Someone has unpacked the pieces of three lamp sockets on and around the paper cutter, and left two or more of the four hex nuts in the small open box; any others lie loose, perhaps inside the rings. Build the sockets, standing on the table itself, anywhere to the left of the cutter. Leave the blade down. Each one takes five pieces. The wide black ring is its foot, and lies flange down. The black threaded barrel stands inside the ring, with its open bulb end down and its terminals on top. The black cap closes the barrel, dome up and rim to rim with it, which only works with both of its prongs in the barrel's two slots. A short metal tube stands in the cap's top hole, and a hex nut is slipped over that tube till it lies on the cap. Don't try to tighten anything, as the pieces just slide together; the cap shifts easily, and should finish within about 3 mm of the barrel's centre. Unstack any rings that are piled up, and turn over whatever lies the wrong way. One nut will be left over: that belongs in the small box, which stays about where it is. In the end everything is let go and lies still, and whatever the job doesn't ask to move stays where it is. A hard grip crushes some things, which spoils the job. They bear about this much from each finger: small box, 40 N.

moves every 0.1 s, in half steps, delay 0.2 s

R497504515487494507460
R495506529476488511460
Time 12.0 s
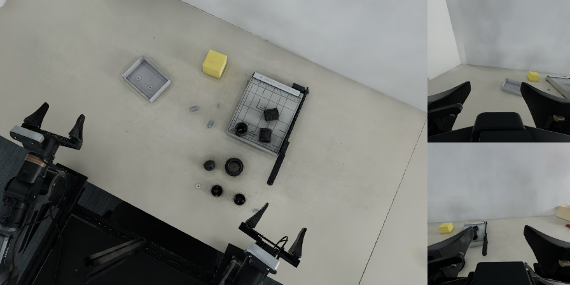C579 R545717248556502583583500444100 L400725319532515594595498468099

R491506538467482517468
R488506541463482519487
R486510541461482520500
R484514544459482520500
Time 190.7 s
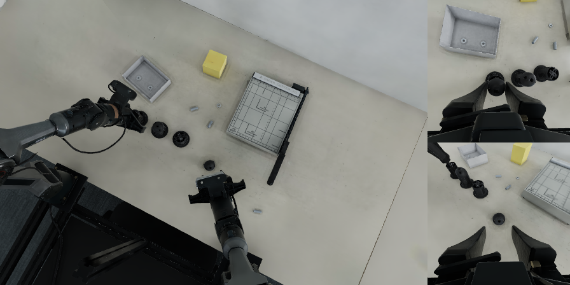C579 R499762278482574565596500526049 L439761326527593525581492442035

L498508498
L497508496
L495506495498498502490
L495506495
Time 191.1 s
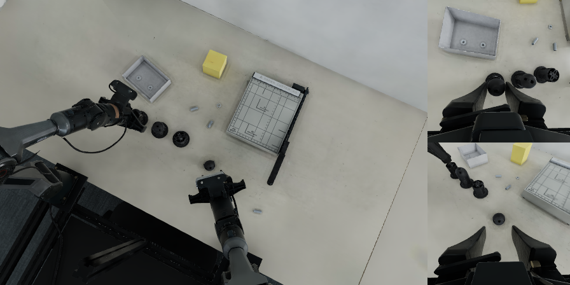C579 R499762278482574565596500526049 L439762326528593526581492441035

L495504495
L495504495
L495504495
L495504495
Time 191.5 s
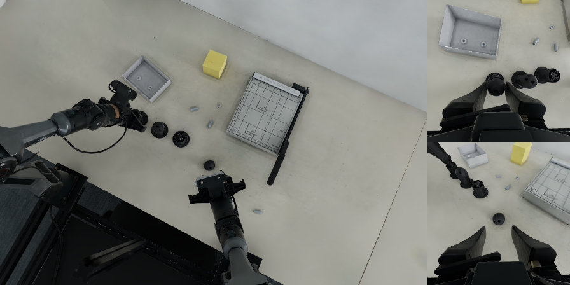C579 R499762278482574565596500526049 L439762326527593526582492443035

L495504497
L497502496
hold
hold
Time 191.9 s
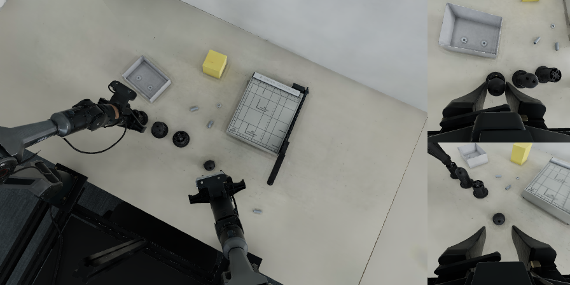C579 R499762278482574565596500526049 L439763326527593526582492443035

hold
R494504513504496501500
R491506528507492503500 L500500498
R492516532507490503500 L497500496
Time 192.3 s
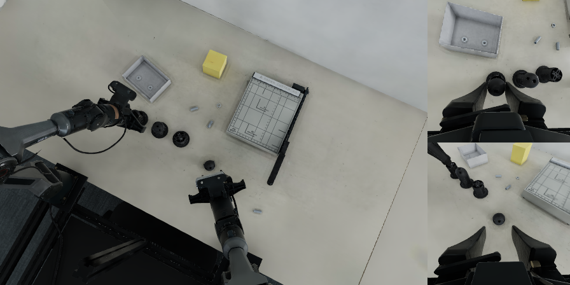C579 R499762278482574565596500527049 L439763326526593526582493443035

R495522536504490501500 L497500496
R497522535504494499500 L497500496
R497520535
R494516534 L498498498498502502490
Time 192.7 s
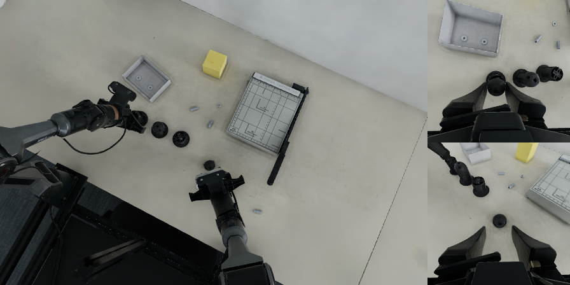C579 R498768281479574564595500532049 L438763325526593525582493443035

R494512532 L498500498496502503490
R495506525
R496504519502500502500 L500498500495500505490
R497506515 L502498502493500507490
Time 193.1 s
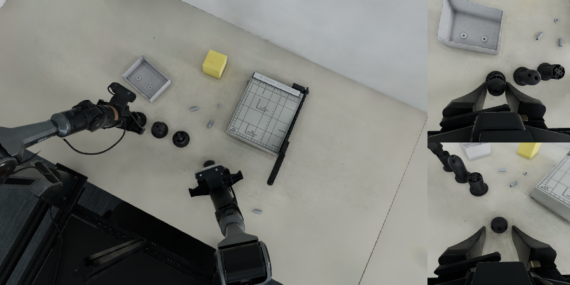C579 R498772285479574564595500532049 L437764324525594523581493442035

R496502513 L503500504490500510490
R496496511 L505500503490500510490
R496492513 L505500503490500512490
R496492513 L505500503490500512490
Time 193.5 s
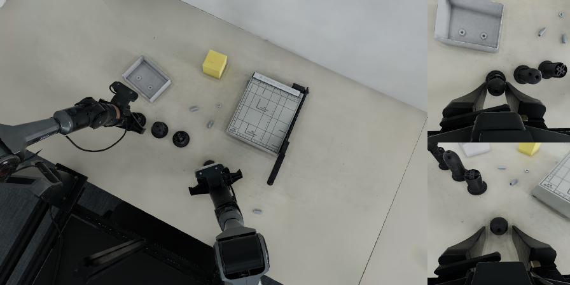C579 R497773285479575563595500532049 L437764324520596519581494442035

R496492511 L505500505490500512490
R496492511 L505500505490500510490
R498492509 L507502507491500508490
R497494507 L507502507493500505490
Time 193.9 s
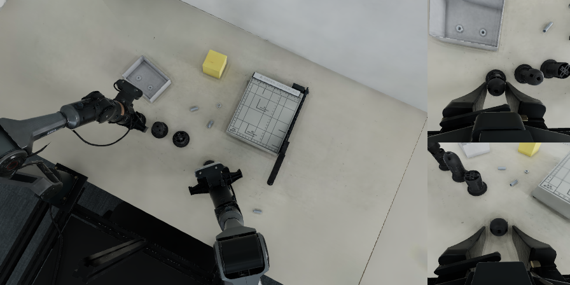C579 R497773286479574564595500532049 L438765324513598513582497442035

R498498502500500500472 L507500507
R500498502500502500472 L507498507
R500500500500502500485 L505498507
R502500498500500500488 L505496505
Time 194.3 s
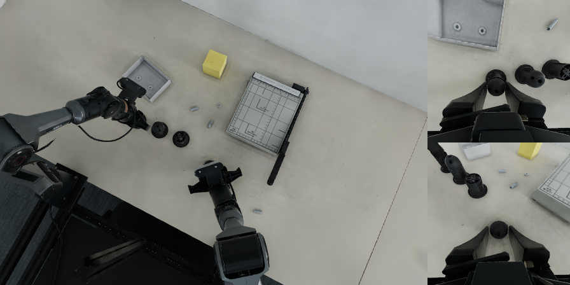C579 R497772287478573564595500532036 L438765325510599510582497442035

R502500500500500500488 L505496505
R500500498500500500488 L505498505
L505498505
L503498504
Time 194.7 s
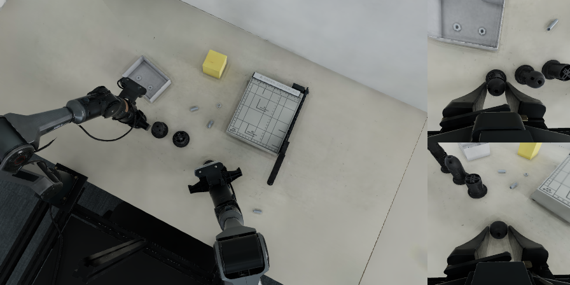C579 R497772287478573564595500532035 L438765325510599510582497442035

hold
hold
hold
hold
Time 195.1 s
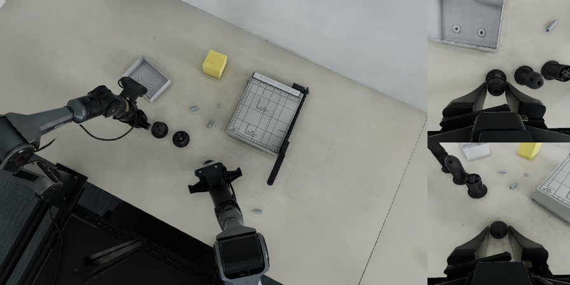C579 R497772287478573564595500532035 L439765325511599510581497442035

hold
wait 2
R505496495491502496490 L500500500500500500519
R508490488482502493490 L500498500500500500519
R507478503479502488490 L500498500500500500511
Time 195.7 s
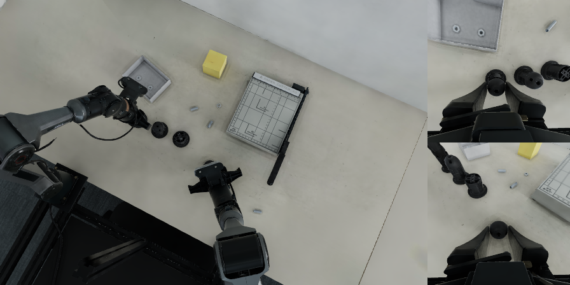C579 R497772286479574564595500532035 L439765325511599510582497442040

R502466520479502486490
R491462536477502484490 L497490496500500502500
R484464542472502481490 L493482493498500502500
R458456545468496484490 L485460499
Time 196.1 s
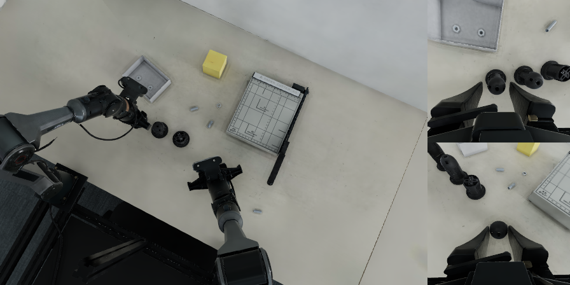C579 R497767289484581556595497531035 L439765325510599510582497442052

R435448545465490486490 L478440504500498500500
R434466529473488495490 L470440514506494497500
R449486510480492500490 L467450517507492495500
R467502498488494500490 L469462518509492494500
